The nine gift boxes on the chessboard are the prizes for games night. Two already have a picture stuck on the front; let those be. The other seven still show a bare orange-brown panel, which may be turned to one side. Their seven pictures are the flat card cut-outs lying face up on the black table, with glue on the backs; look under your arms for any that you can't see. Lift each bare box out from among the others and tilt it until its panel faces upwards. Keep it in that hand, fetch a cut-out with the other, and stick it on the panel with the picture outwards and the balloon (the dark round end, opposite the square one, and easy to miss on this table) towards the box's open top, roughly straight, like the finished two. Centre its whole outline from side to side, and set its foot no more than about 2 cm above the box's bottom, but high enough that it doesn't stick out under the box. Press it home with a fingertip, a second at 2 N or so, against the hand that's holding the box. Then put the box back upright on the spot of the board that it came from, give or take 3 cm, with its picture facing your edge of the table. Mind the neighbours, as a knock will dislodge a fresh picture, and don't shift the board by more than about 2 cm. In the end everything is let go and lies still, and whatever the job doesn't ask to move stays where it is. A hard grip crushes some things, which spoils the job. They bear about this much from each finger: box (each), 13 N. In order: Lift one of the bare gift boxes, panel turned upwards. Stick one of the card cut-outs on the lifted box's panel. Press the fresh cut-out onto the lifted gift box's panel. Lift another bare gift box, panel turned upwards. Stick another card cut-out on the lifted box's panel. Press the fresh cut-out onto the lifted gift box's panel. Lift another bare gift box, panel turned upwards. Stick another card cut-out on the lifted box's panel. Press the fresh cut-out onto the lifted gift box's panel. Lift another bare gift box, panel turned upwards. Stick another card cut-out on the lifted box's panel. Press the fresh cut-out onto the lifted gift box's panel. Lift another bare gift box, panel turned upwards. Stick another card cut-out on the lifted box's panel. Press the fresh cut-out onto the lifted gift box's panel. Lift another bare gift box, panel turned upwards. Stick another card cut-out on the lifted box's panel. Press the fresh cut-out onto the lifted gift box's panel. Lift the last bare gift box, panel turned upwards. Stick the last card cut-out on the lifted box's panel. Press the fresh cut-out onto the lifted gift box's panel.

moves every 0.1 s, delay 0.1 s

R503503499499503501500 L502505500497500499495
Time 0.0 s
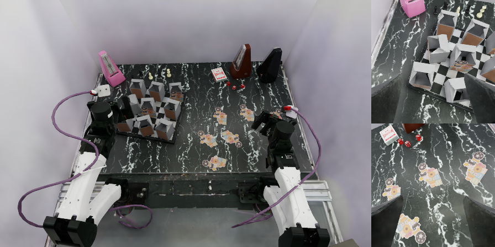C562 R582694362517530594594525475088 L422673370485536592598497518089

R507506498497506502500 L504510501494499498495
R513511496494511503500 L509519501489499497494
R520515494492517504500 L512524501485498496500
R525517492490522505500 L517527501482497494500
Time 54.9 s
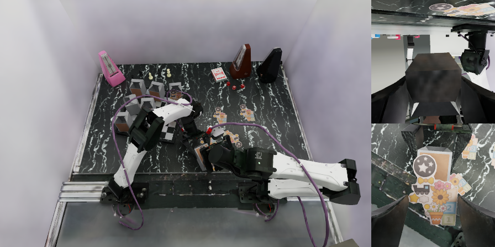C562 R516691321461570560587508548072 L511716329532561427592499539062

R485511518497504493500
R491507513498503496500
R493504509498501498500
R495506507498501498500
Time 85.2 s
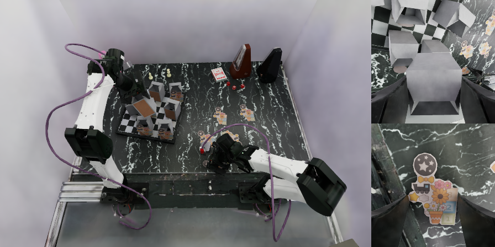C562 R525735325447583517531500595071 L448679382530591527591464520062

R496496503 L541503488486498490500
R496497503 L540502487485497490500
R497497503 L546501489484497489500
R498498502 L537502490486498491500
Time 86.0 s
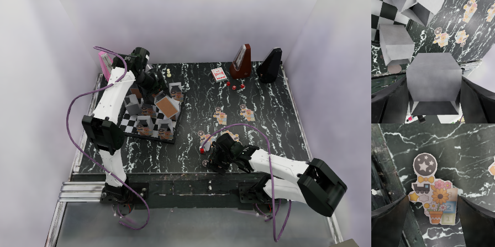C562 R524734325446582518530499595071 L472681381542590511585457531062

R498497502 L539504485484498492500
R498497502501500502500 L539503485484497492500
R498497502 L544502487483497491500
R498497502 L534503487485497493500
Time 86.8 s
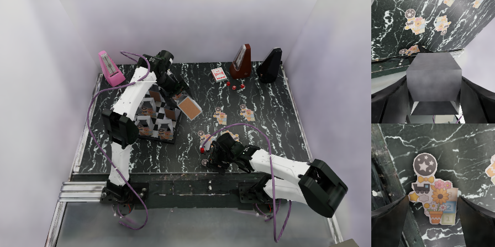C562 R523733326444581519531499595071 L496685379552586496578455544062

R501492501501501500500 L536505483482498494500
R501484502502502499500 L536505481481497494500
R501476503502503499500 L543504482481497493500
R502480503501503498500 L532504484483498494500
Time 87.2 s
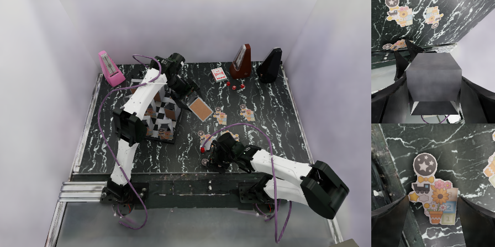C562 R523731326443580520531498595071 L507688377556582488575457551062

R504474503500504496500 L535506483482498494500
R507470500498505494500 L536507483480497494500
R507462500498506494500 L540508484479496493500
R507456502499507495500 L537514484477497494500
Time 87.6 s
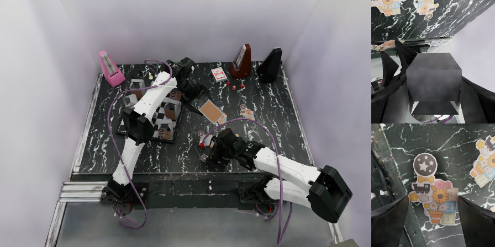C562 R522723328443579522532497595071 L517691374558579480572461557062

R510459501498508495500 L533517483476497494500
R513461500497508495500 L529517485477497494500
R513475498496506495500 L519509488482498495500
R514475501497507496500 L513513488481498497500
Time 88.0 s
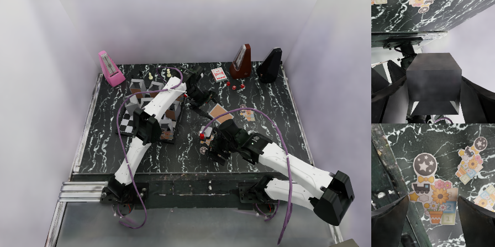C562 R521706331443577526537495593071 L528698370562572469569469566062

R514473506497508497500 L508520489479498499500
R513464510498509498500 L506525489477497499500
R509471508499507499500 L504520489481498499500
R510478514499508499500 L501520489481498500500
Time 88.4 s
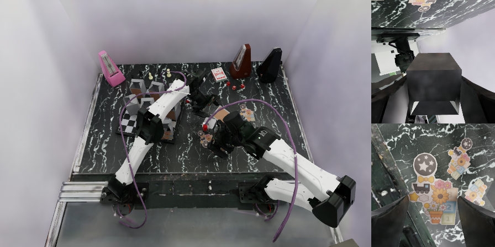C562 R523695334443576531542495590071 L531704369563567462567478571062

R512485519499509499500 L499518490483498500500
R513481528500510501500 L497521490481498501500
R514481534502510502500 L495523490482498501500
R516486536503510501500 L494520491483498501500
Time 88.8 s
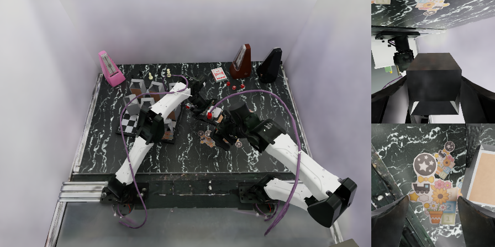C562 R526688341445574538552494585071 L532709368563564457565486574062

R517492536503509500500 L493515492484498501500
R512495528503505500500 L494508494487499499500
R510498525503504500500 L494504495489499499500
R509499523503504500500 L494502496490499499500
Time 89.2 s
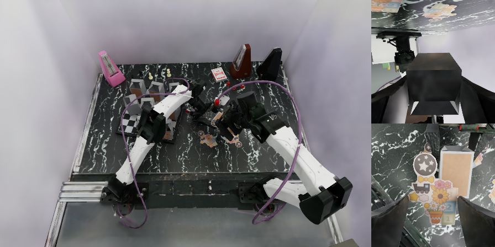C562 R532687351449574545562494579071 L531714367562563453565493576062

R509500523503504500500 L494499496491499498500
R508501521502504499500 L495498496492499498500
R505500518502502499500 L495498496492499499500
R504500514502502499500 L495499496492499499500
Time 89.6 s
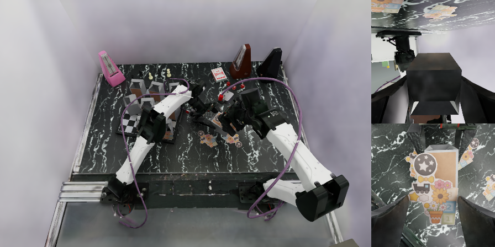C562 R536688356452573548566494575071 L531714367563561452565494576062

R503500513 L496500495494500500500
R503500512503502500500 L497501495495500500500
R504502512 L498502496
R504505512501502499500 L499501497
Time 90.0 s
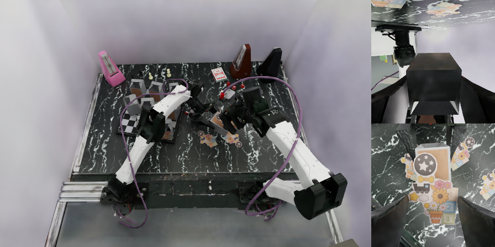C562 R538688358453573550568494573071 L530714366564558449564497577062

R503506509
R501507506
R500506504
R500504504
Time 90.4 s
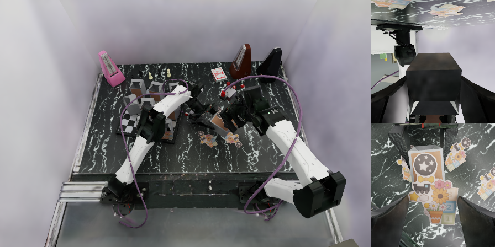C562 R539688360454573551569493572071 L530714366564557448564499577062

R500504503
R501504503
R501503502
R501502501
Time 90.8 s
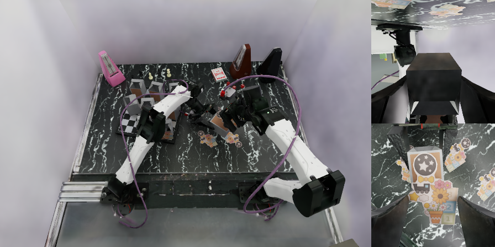C562 R538689361454573551569493572071 L530715366563557448564499577062

R501502500
hold
R501502500
R501502500
R501502499
R501502499
R501502499
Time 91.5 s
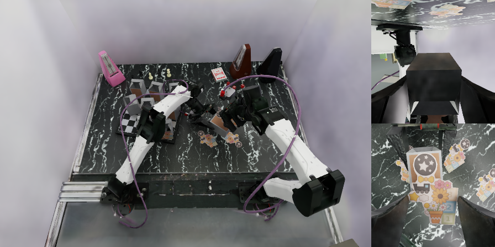C562 R538689361454573551569492572071 L530715366563557448564499577062

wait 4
R493502503499498500500
R486504507497496499500
R479508511495494499500
R476507513495494499500
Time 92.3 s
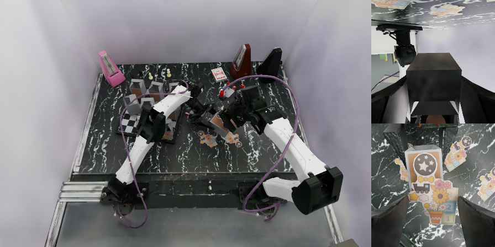C562 R538692362456575548569494573071 L530715366564557448564499577062

R476500513498494499500
R482493509501495501500
R486493508501496501500
R489495507501497501500
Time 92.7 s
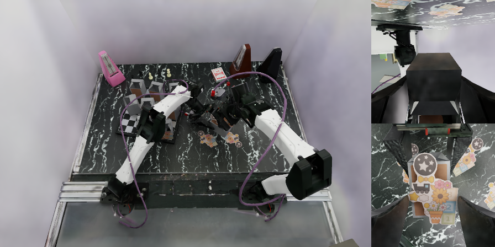C562 R533697364456580541565497576071 L530715366564557448564499577062

R488497507500497500500
R488498506500497500500
R489494505
R491493505501498501500
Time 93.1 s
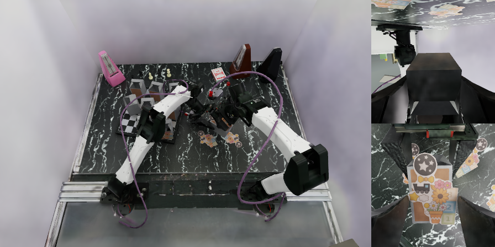C562 R532700365456581538564499577071 L530715366563557448564499577062

R492495505501498501500 L501498500
R492498505500498500500 L501498500
R493497504 L501498500
R493496504 L501497499
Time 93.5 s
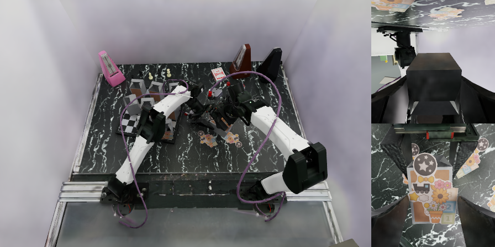C562 R532701365457582537564499577071 L529715366563559449564499577062

R493494504 L502495499
R493494504 L502495499
R493494504 L502495499
R493493504 L502495499
R494494503 L501496499
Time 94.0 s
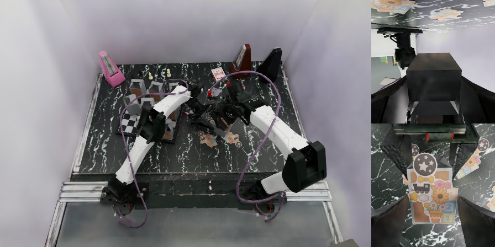C562 R531701366457582537564499577071 L529716366563559449564499577062

R496495501 L501496499
R499496500 L501497499
R500498499 L501498500
R500498499
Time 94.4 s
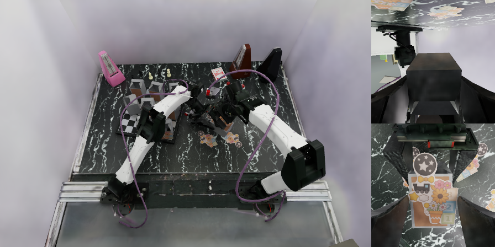C562 R530700367456582537563498578071 L530715366563558449564498577062

hold
hold
hold
hold
